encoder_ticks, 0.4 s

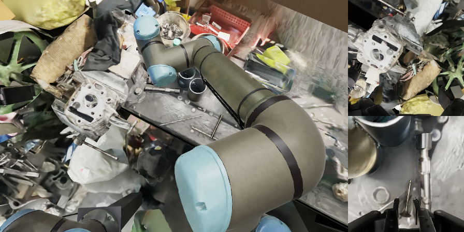R joints 108 -56 88 -122 -90 -60, 591 58 40, -1 -1 -100, -98 19 1, 24. L joints 73 -127 111 -103 -82 -16, 372 336 426, 49 0 -87, -2 100 -1, 87. Camera 194 15 815, 28 -4 -96, -4 -100 3
3279,1405,3052,657,1020,1362,24,2874,604,3310,876,1113,1866,87

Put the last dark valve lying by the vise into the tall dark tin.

3280,1409,3060,639,1018,1398,24,2874,604,3310,876,1113,1866,88
